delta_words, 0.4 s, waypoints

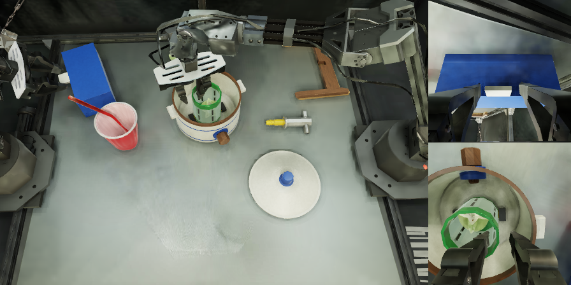R -56 678 458, -3 100 1, -93 -2 -37, 25. L -397 708 536, 59 77 26, -40 0 92, 47. Camera 778, 0 90 44, 100 0 0

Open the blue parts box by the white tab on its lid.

R right 2 down 13 near 2 tipright 1 close 1 L down 1 tipaway 0 open 1
